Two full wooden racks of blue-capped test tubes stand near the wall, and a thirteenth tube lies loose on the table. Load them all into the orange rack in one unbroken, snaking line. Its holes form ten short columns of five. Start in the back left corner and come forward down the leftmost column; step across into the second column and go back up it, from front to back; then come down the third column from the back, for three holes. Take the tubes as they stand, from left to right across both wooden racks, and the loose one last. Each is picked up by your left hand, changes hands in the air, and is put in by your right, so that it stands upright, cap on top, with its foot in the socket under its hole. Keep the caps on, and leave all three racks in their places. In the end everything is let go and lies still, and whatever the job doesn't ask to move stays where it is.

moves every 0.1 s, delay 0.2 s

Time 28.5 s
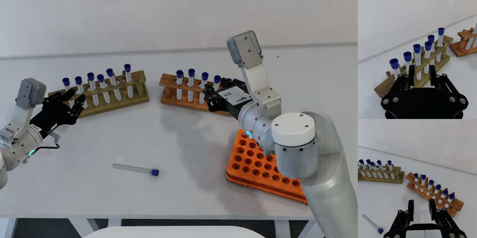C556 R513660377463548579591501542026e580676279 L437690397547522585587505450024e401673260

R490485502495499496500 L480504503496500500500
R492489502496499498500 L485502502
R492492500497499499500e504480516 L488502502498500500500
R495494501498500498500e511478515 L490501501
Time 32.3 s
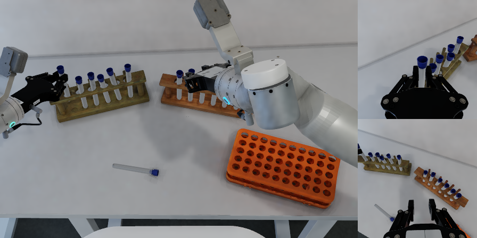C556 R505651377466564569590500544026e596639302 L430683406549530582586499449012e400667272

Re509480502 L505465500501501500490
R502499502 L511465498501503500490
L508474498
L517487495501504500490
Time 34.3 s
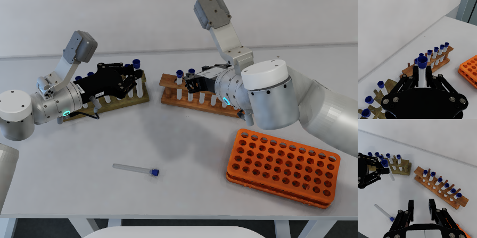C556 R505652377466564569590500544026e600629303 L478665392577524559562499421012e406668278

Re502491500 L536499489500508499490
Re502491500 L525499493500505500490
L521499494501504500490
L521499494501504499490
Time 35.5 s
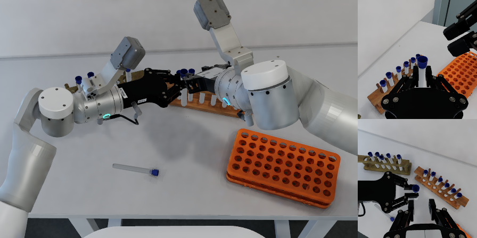C556 R504652377466564568590500544026e601627303 L501665385586522545547499411011e413670284

L507500498500502500490
L507500498
L503499499
L501500500
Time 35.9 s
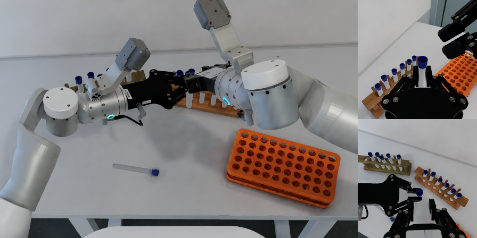C556 R505652377466564569590500544026e601626303 L504665384588521543544499410011e414670284

hold
hold
hold
hold
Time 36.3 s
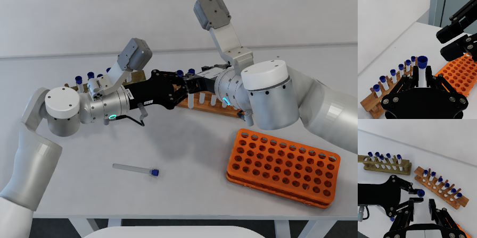C556 R505652377466564569590500544026e601626303 L505665384588521543544499410011e415670284

R498504504
R496509509 L500500500501500499490
R495515514
R493518516
R494516513
R495513511
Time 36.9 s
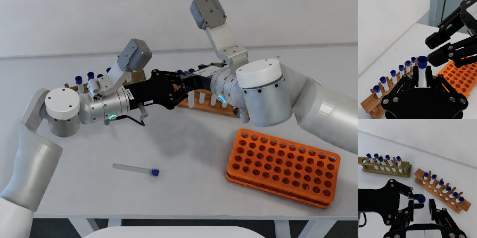C556 R503655381466564569589500545026e599626304 L505665384588520543544499410011e415670284

R498508506499501500474
R500504502499501500474
R500502501500500500487
R500502501500500500487
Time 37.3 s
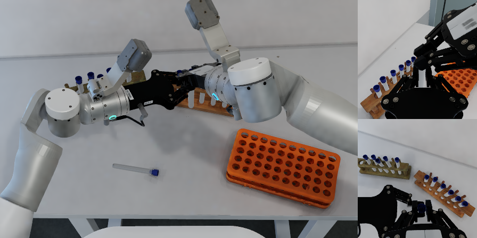C556 R501659385466564569590500544014e596628305 L505665384588520543544499410011e415670284

R500502500500500500487
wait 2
L500499500500500500514
L500499500500500500513
L500499500500500500510
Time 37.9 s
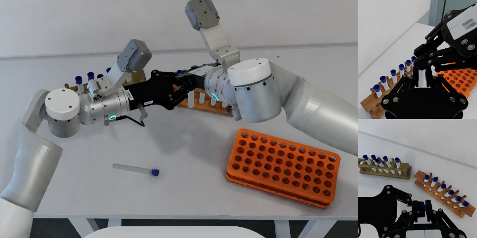C556 R501659385466564569590501544014e596628305 L504665384588520543544499410012e415670284

hold
hold
hold
hold
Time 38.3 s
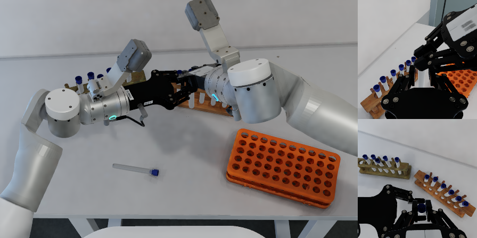C556 R501659385466564569590501544014e596628305 L504665384588520543544499410023e414670284

L495499497
L489498494
R505500500 L476502494500498501500
R511501499 L467506496500497501500
R519502498 L465512502499495501500
R523502497 L466516506498493501500
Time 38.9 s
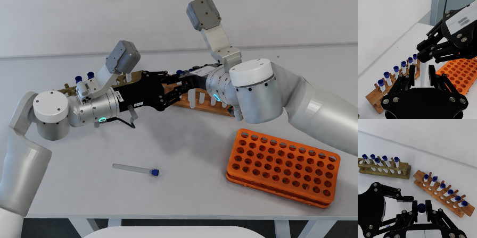C556 R502659385466564569590500544014e598628304 L498664382587520544545500411023e411670281

R525502498 L467517508498493501500
R514501498 L479511505499496501500
R518501498 L479512505499495501500
R526502496 L472514507499494501500
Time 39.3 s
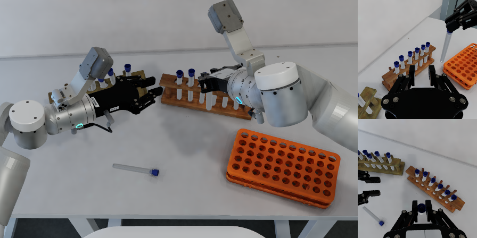C556 R511660384466564569590500544014e605628299 L485669385583522551552499415023e406670276

R534503497 L466517508499493501500
R520502497 L478512505499495501500
R517501498e510505489 L478513505499495501500
R520502497e512505486 L471514507499494501500
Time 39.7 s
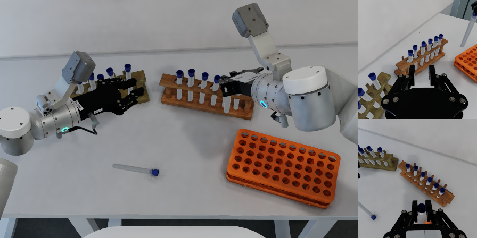C556 R521661382466564569590500544014e611628293 L475673388579523557559499419023e404670273

R525503498 L465518508498493501500
R516501498 L478512505499495501500
R509500499 L478512505499495501500
R506500499 L472514506499494501500
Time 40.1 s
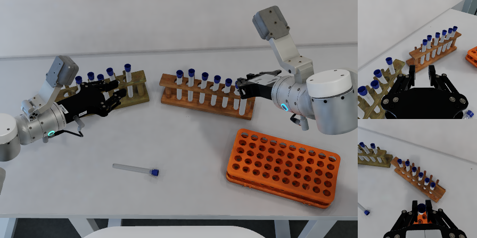C556 R529662381466564569590500544014e616628288 L464678391574524563565499424023e402669270

R508501499 L465518508498493501500
R505500499 L478513505498495501500
L478512505499495501500
L472514506499494501500
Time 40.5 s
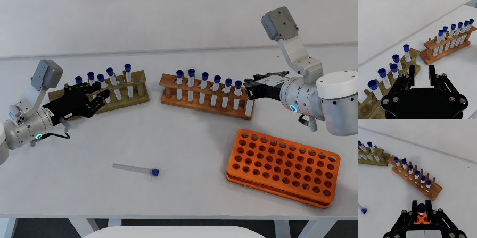C556 R532662381466564569590500544014e618628286 L454682394568526569571499430023e401669268

L466517508498493501500
L477512505499495501500
L481510504499496501500
L482510504499496501500
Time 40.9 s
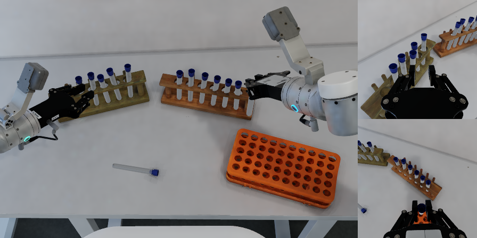C556 R532662381466564569590500544014e618628286 L444687397562527573576499436023e400669268

L481510504499496501500
L485508503
L487507502500498500500
L490505502500498500500
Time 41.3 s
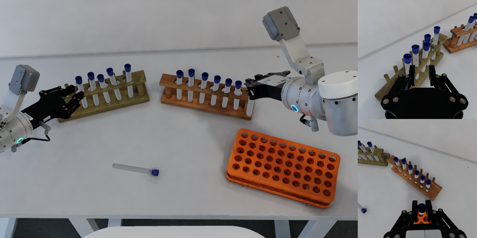C556 R532662381466564569590500544014e618628286 L437690398558529576580499439023e400669268

L494504501
L495504501499498501500
L494504501
L493504501
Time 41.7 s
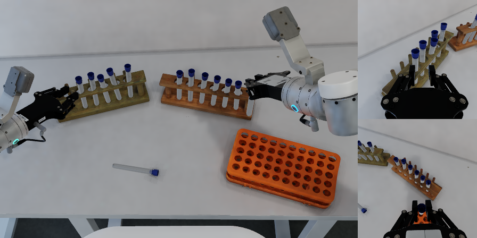C556 R532662381466564569590500544014e618628286 L434691399556529577581499441023e399668268

L492505501500499500500
L494503501
L497502500
L499502500
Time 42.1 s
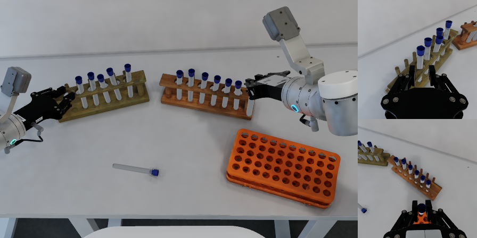C556 R532662381466564569590500544014e618628286 L431692400555529578582500442023e399668268

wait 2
R500507500 L503503505
R500514500 L507505510
R500526499499500501490 L511505514
R501534500 L511506516
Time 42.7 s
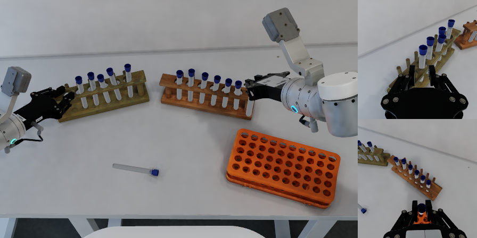C556 R532663381466564569590500544014e618629285 L431693401555529578582500443023e400669269

R502532500 L509504513
R502531500 L508504511
R500531500 L508504511
R501533499 L505502507499499500477
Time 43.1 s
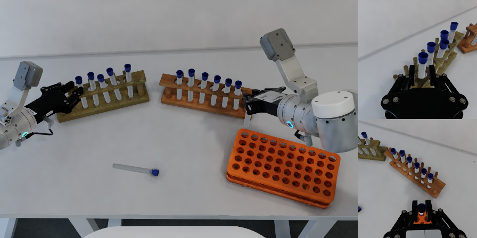C556 R532675381465564568589501545014e618632284 L435695407555529578582500443023e404669274

R500530499 L502500503499499500477
R500526500 L501500501500500500489
R500523499 L501500500500500500489
R501518500e497511499 L499494497500500500489
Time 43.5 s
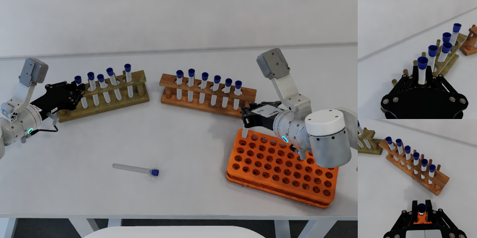C556 R532686381465564568590501545014e617636284 L437696409554530579582499443012e406669277

R500516500e497511499 L497487495
R500508501500501500514 L497476498
R500502501500501500506 L499468501
L500473502
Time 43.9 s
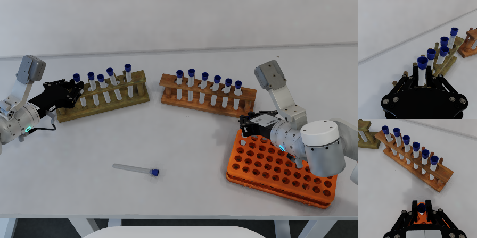C556 R532693380465564568590501545015e617639283 L437692408554530578582499443012e404668276

R500495501 L500471502
R500490501 L501468502
R500488501 L500466502
R495473501501500500506 L504466500501501500490
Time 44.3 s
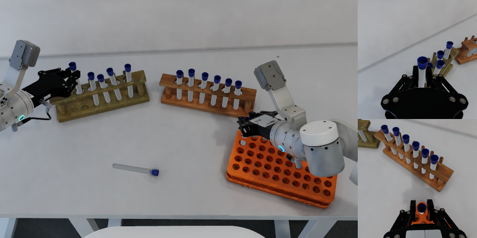C556 R532693380465565568590502544020e616639283 L437681408554530578582499443012e402666276

R490459500500500500506 L508462498501502500490
R482456501 L518471495502504500490
R477464499 L526487492501506500490
R475469497 L530497490500506500490
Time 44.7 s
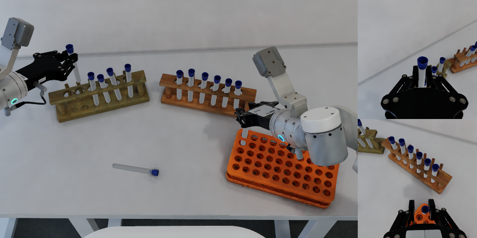C556 R529682380466565567590502544025e616637285 L440667408556529578581499442012e401664278

R483478499 L521498493500504500490
R483477499 L523500492500505499490
R480474498501500499500 L530501489500507499490
R475467497e482500517 L536502487501508499490
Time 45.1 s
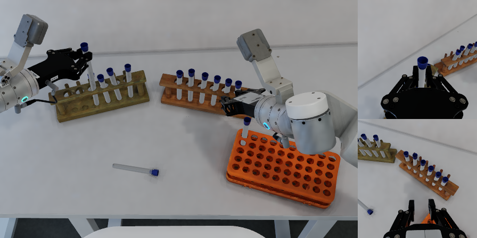C556 R522672378465565568590502544025e612635290 L449665405561529574577500436012e401664278

R483478498e487502511 L524501491500505499490
R484480499 L525502491500505499490
R483479498 L531501489501506499490
R480473499 L537502486500508499490
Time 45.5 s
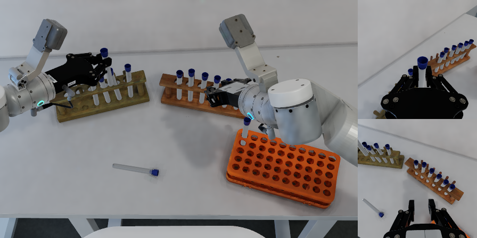C556 R514662377466565568590501544025e607635296 L460665400568527568571499430012e403666278

R488482500 L524501491500505500490
R493488501 L524501492500505500490
R495491501 L530500490501506500490
R493490501 L537500487501508499490
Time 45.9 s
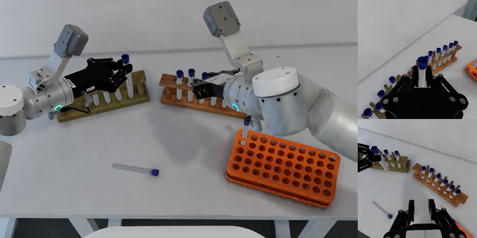C556 R508655376465565568590501545025e602633300 L472665396573526563565499424012e405667279

R496493502 L524499491500505499490
R499496502 L524499492500505499490
R501498502 L530499490501506499490
R501499501e502491501 L535499487501508499490
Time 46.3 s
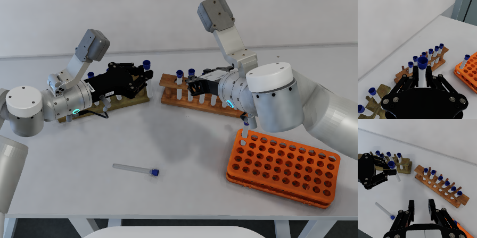C556 R506652376465565568589501545025e601631302 L483665392578525556559499419012e408668280

Re502490501 L524499491501505500490
R501498501 L520499494501504500490
L520500493500504500490
L519500493500504499490
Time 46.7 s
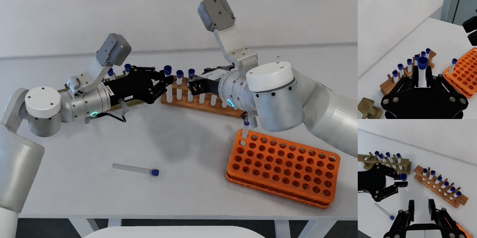C556 R506652376466565568590501544025e601630302 L494665388583524550552499415012e411669282

L516499494500504499490
L513500496500503500490
L510500497
Re502492500 L506500498
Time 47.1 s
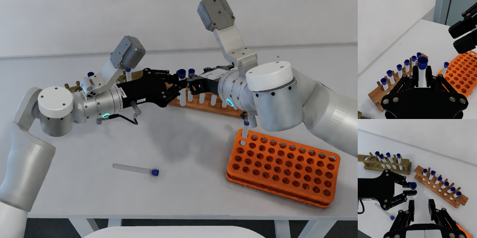C556 R506652376466564568590501544025e601629302 L501665385586524546547499412012e413670284

Re502492500 L506500498500502500490
L506501498
L507500498501502500490
L508500497
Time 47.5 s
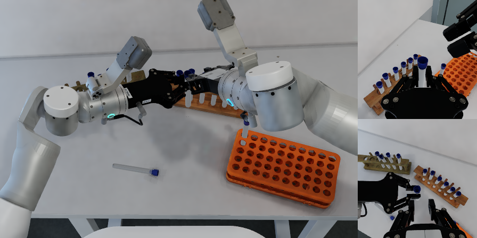C556 R506652376466564568590501544025e602628302 L503665384587524544546499411012e414670284

L506501498
L503501499
hold
hold
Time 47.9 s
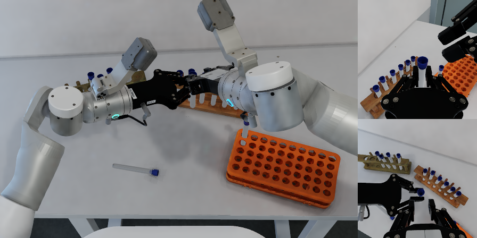C556 R506652376466565568590501544025e602628302 L506665384587523543544500410012e415670285

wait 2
R498505505
R496509510 L500500500
R494514513
R492517515
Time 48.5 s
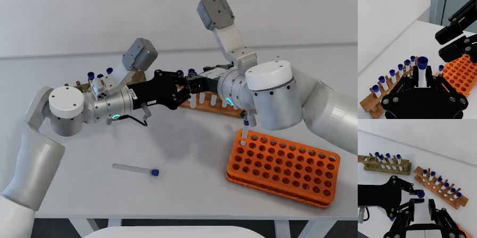C556 R505653378465564569590501544025e601628302 L506665383587523543544500410012e415670285

R493516513
R494513510
R497507505500500499475
R499504501500500499475
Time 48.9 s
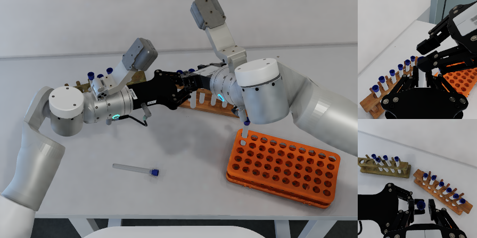C556 R503658383466564568590501544025e598629304 L506665383587523543544500410012e415670285

R500502500500500500487
R500501500500500500487
R500501500500500500487
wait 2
L500500500500500500514
L500499500500500500513
L500499500500500500510
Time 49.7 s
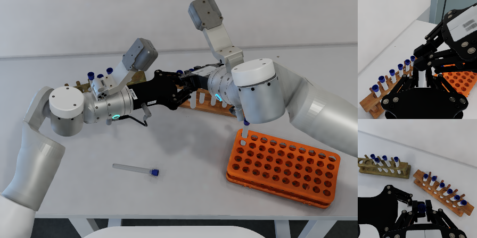C556 R502659384466564568590501544014e597630304 L506665383587524543544500410012e415670285

hold
hold
hold
hold
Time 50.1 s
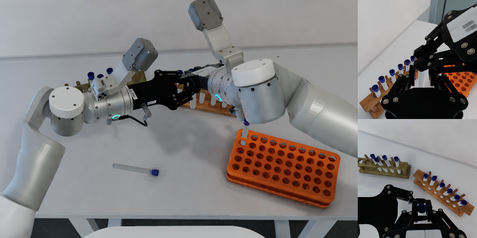C556 R502659384466564568590501544014e597630304 L506665383587524543544500410023e415670285

L494499498
L489497495
R504500499 L478501495499499500500
R509501497 L470504496499498500500
R516502495 L466511503499496501500
R521502493 L467516508499496501500
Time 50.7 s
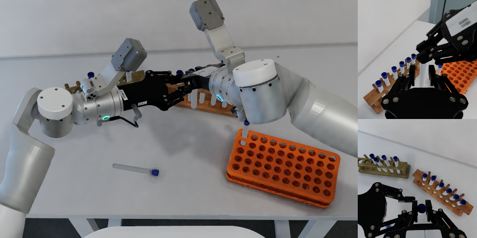C556 R503659384466564569590501544014e598630304 L500664382587523544545499411023e412669283

R523502493 L468518511499496501500
R525503492 L467517511499496501500
R529503491 L467517511499496501500
R531503490 L466518511499495501500
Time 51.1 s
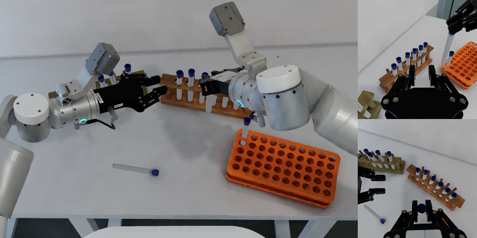C556 R512660381466564569590501544014e605630298 L487669385584524548549499413023e407669279

R518502493 L479513507499497501500
R515502494 L479513507499497501500
R518502493 L473514509499496501500
R523502494e515503482 L466517511499495501500
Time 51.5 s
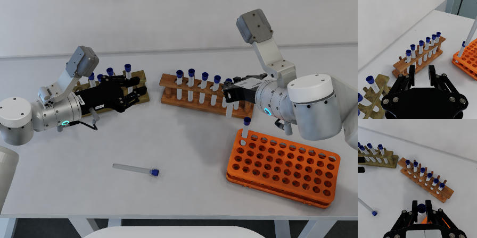C556 R522661378466564569590501544014e613629291 L476674389582525552554499416023e405668277

R513502495e508504489 L479512506499497501500
R506501497 L479513507499497501500
R505500497 L473514509499497501500
R508501497 L465517512499495501500
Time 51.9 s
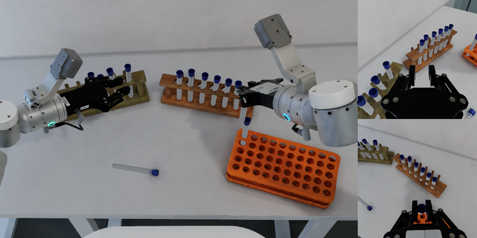C556 R528662376466564569590501544014e617630286 L467678393579526556558499418023e403667277

R505501498 L478510508500497501500
L479511507499497501500
L473512509499496501500
L468515510499496501500
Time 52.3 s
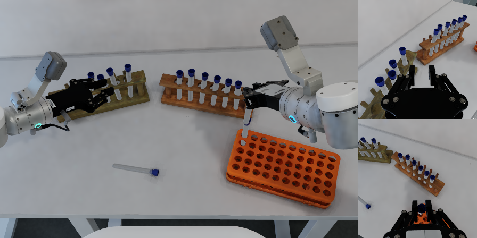C556 R531662376466564569590501544014e619630284 L456683397576527559562499421023e403666278

L479510507
L483508506499497500500
L484508506
L483509506500498501500
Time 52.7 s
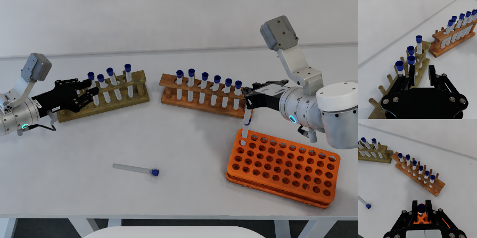C556 R531662376466564569590501544014e619630284 L447688400573528562565499424023e403665279

L486507505
L490506503499498500500
L492505503
L495504501
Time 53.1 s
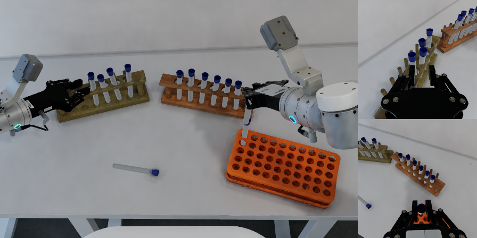C556 R531662376466564568590501544014e619630284 L441690403571529564567500426023e403664281

L495503501
L494504502
L494504502500499501500
L494504502
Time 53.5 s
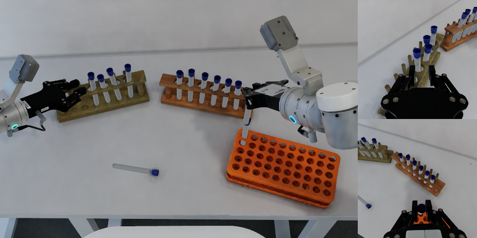C556 R531662375466564568590501544014e619630284 L438691403571529565568499426023e403663281

L496504501
L498503500
hold
hold
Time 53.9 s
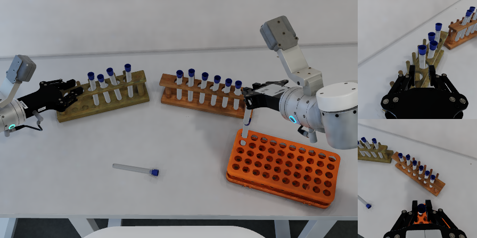C556 R531662375466564568590501544014e619630284 L436692404570529565569500427023e404663282

hold
R499507500 L505503504
R499513500499500499490 L509505508
R499526499 L513505512
R500534501 L513506514
R501533499 L511504511
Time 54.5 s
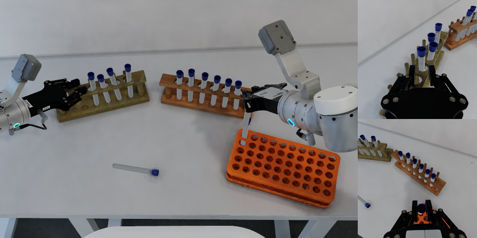C556 R530665376466565568590500544014e619631284 L439694406570530565568500427023e405663284

R500531499 L509503509
R500531500 L509504510
R500533499 L507503505500499500477
R500531499 L505500499500499500477
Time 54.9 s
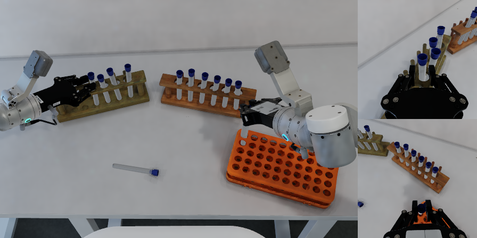C556 R530677376466565568590500544014e618634283 L443696410570530565568500427023e409662289

R500527499 L502501497500500500489
R500523499 L500501499500500500489
R500518500 L497495498499500500489
R500515500e497510498 L494489495
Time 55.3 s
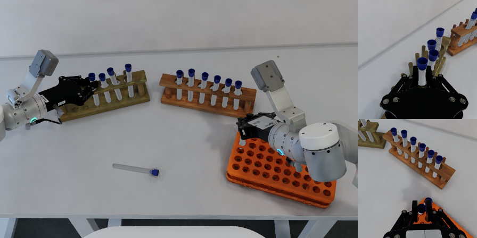C556 R530689375466565568590500544014e618638282 L445696411570529566569500427012e410663289

R500509500500500499514e498508499 L496476497
R500504500500500500506 L499468500
L501475502
R501495501 L500474503
